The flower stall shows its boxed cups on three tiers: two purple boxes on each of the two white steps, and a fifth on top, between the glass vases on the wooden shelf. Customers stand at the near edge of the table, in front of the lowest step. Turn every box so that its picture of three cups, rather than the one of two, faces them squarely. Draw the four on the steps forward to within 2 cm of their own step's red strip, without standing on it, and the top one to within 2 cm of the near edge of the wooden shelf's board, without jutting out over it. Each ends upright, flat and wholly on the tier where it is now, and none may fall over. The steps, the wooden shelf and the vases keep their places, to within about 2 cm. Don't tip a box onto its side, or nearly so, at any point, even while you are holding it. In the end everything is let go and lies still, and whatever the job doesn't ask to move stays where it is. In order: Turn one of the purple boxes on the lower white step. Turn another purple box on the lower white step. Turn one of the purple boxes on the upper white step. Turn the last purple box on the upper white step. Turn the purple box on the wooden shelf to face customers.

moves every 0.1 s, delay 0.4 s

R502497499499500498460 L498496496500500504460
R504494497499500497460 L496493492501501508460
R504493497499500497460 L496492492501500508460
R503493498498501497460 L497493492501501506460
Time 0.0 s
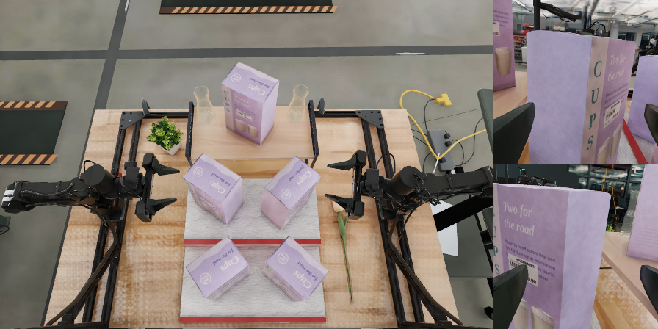C565 R555703331402499517517491598082 L452702327600493503503493400082

R503493497498501497462 L498492490501502505463
R504492496498500497477 L498491489502502505478
R504493496498500496500 L497490488502502505500
R503493496498500496500 L497491490501502505500
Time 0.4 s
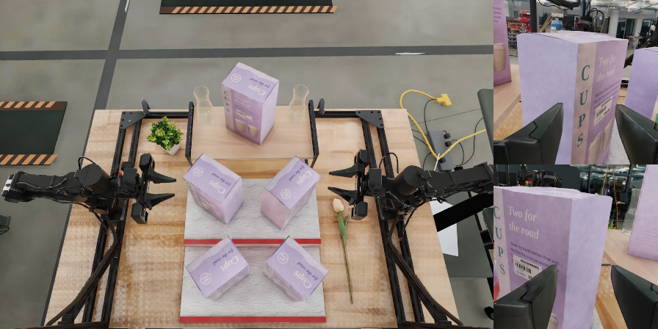C565 R557700329401503517517492598024 L451699324600503502503494400024

R502494495498500496500 L500492489501502505500
R502494496498500496500 L502492489502502505500
R502494494498499497500 L503491488503502505500
R501494494498499497500 L503492489502502506500
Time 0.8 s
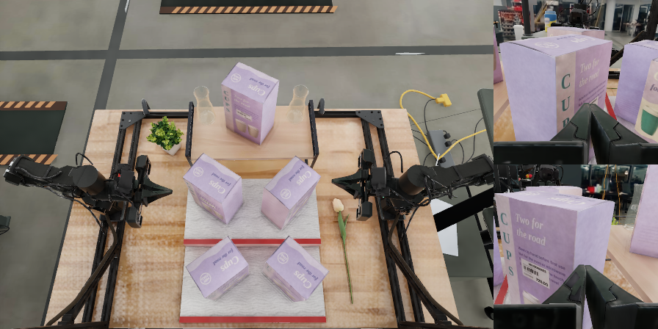C565 R558697327402509516516494599000 L450696320599510499499496400000

R501494494498499496500 L502492487502503506500
R501493495498500496500 L502492488502502505500
R501496497 L502495493502501503500
R500497496 L504496494501501503500
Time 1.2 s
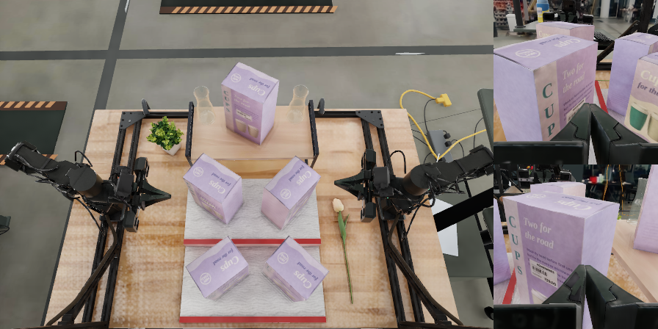C565 R559695325402514515515496599000 L451693315598518496496499400000

R499497495499500498500 L507495492501501504500
R498497494499499497500 L509494489502501504500
R498496494498499497500 L509494489502501504500
R499496493498499498500 L509494490502502504500
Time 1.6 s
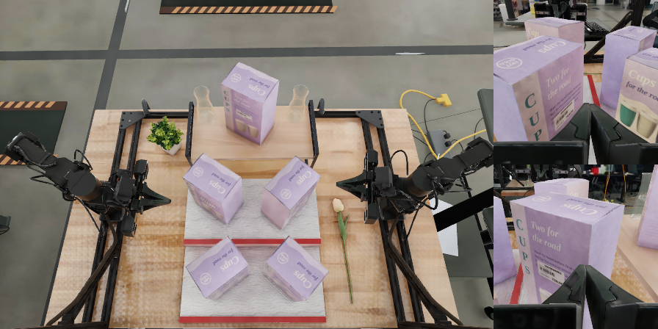C565 R559694323403518515514497599000 L452691312597523495494501400000

R499496493499500498500 L509494490502502504500
R499497495499500498500 L508495491502501503500
R499497495499500498500 L508496491502501503500
R498498494499500498500 L510496492502500503500
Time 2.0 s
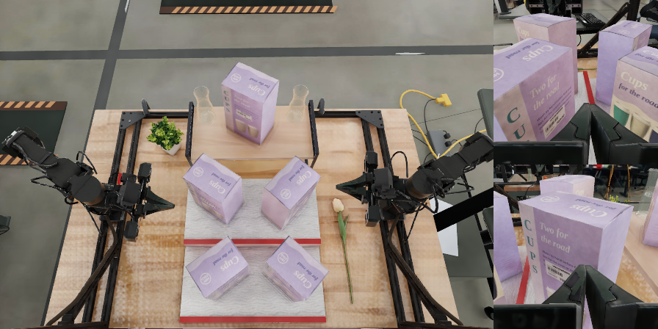C565 R559692321403522513513499599000 L455688307595529493492503400000

R497497493499500498500 L511495491501500503500
R498497494499500498500 L512496491501501503500
R498497494499499498500 L511495491501501503500
R498498494499500498500 L511496492502500503500
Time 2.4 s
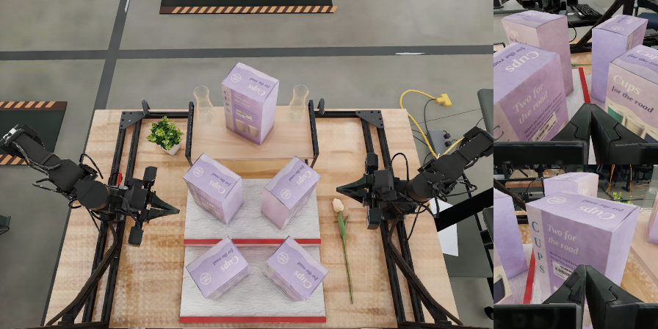C565 R558691319404525513513500599000 L459688303593536493490506401000

R498498495499500498500 L510496491502501502500
R498497495 L511496493502500502500
R497497495499500498500 L512497493501500502500
R497498493 L512497492501500502500
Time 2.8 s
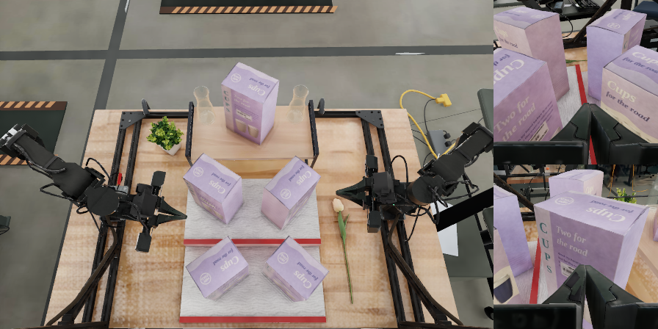C565 R557690316405528512512501599000 L464687299591540492489507401000

R497498494498500498500 L512498492501501503500
R498498494 L512496491501501503500
R498497494499500498500 L512496492
R498498494 L511497492501500502500
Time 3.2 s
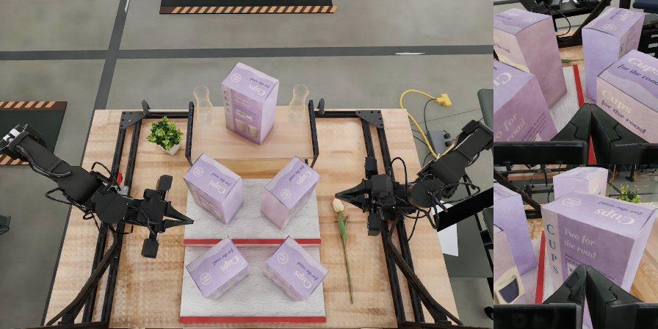C565 R556689314405530512513502599000 L468686296590543493488509401000

R497498495 L511498493502500502500
R497499494499501499500 L512497493502500502500
R497497494499501498500 L513498493
R497497494 L513497493501500502500
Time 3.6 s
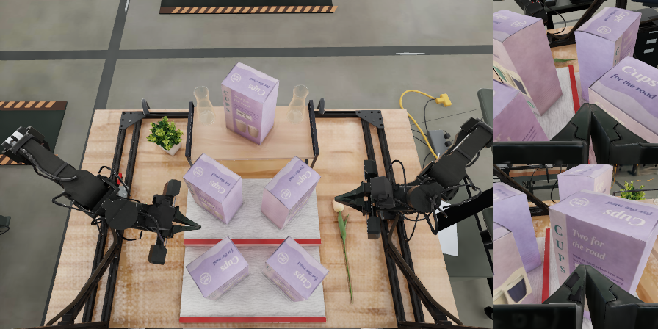C565 R555688312406533511512503599000 L473685293588546493487510401000

R497498494499500499500 L512498492
R497498494498500499500 L512496492501500502500
R498498495 L511498493
R497498494500500498500 L512498493501500502500
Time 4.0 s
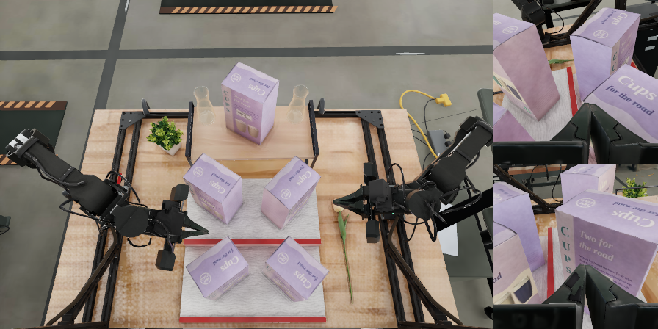C565 R554688309407535511513503599000 L478684290587549494487511402000

R497498494 L512499493502501502500
R497498494499500498500 L513498492
R497499493 L513498492501500502500
R497497493499501499500 L513499492
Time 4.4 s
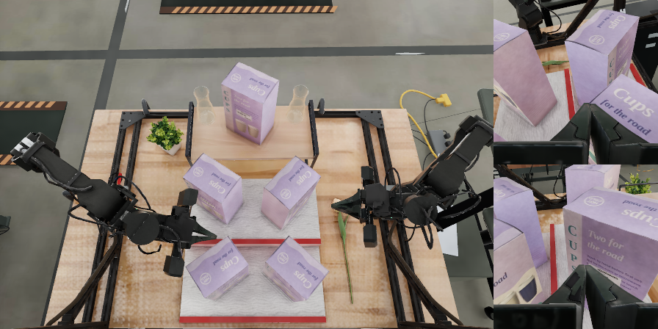C565 R553688307408537511513503599000 L483683287586551495486512402000

R497498493499501498500 L512498493501500502500
R497498495 L511499494
R497499494 L512499493501500502500
R497499493499500499500 L512500492502501502500
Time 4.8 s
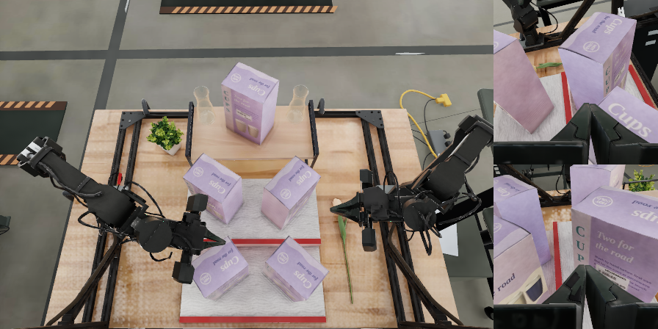C565 R552687304409539511513503599000 L488683284584554495485514402000

R497498493 L513498492
R496498493499501498500 L513499492501500501500
R496498493 L512499492501500502500
R497498493499500498500 L512499493
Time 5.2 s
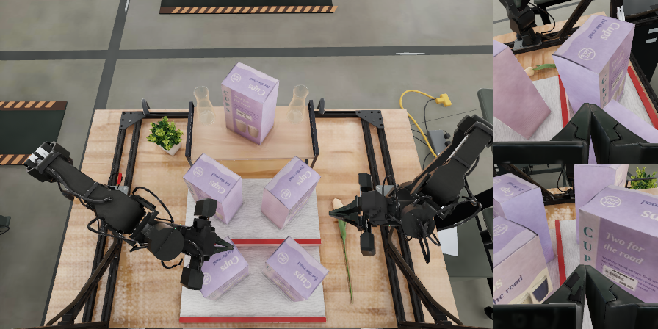C565 R550687301410541511514504599000 L492683281583556496485515402000

R497498494 L512499493501500501500
R497498493499500499500 L512500492501501501500
R497499492499501499500 L512500492501501502500
R497499492499501499500 L513501492
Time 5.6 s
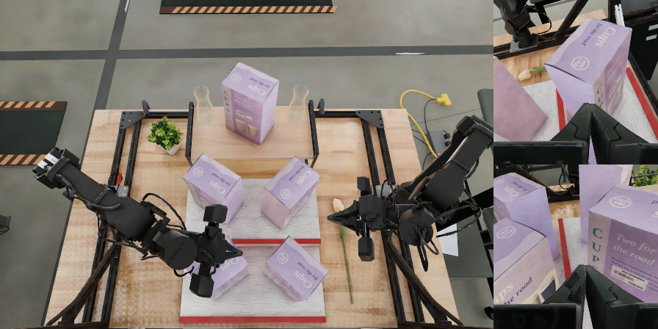C565 R549686299411543511515505599000 L497683278581558496484517403000

R496499492499501498500 L513501493501500501500
R496499492 L512501492502501501500
R496499492499500499500 L512500492
R497499493499500499500 L511499493501500501500
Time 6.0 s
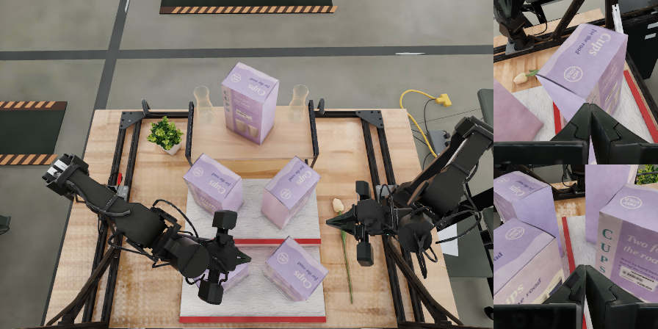C565 R548686296411545511516506599000 L502683274580559496483517403000

R497499493499501498500 L512501492501500502500
R497500492 L512501492
R496500491499501499500 L511502492501501501500
R496500492 L510501493
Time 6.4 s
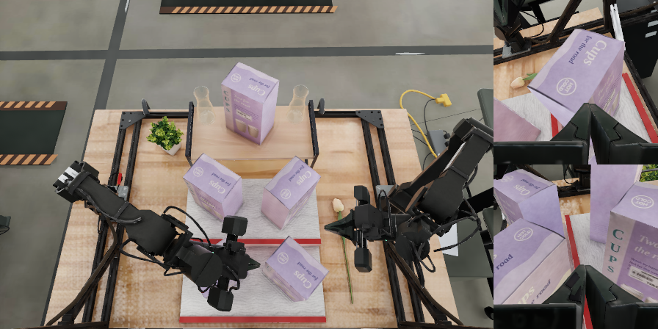C565 R546686293412547511516507598000 L507683271580561497482519404000

R497499494499500499500 L509501494501501501500
R497500494499500498500 L509501495
R497500495 L508501495
R498500495 L507500496501500500500
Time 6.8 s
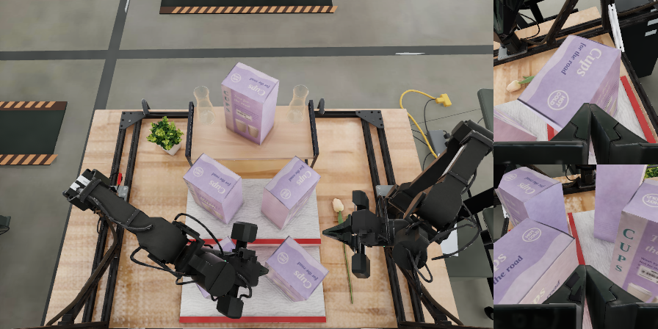C565 R545686290413549512518508598000 L512684268578562497481520404000

R498500496 L507501496
R499500497500501499500 L504500498
R499500497 L504500498
R499500497 L504500497501501500500
